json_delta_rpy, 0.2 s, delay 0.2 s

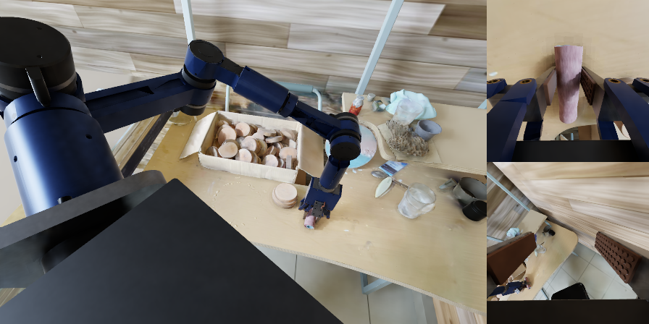R 325 -510 480, 77 -1 -64, -35 -85 -40, 75. L 418 108 21, 0 0 -100, -37 93 0, 31. Base. Head 42 50. Camera 8 42 720, 48 43 -77, 67 -74 0

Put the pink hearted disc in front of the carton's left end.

{"left": {"position": {"x": 0.2, "y": -0.6, "z": -0.9}, "grip": 0.64}}
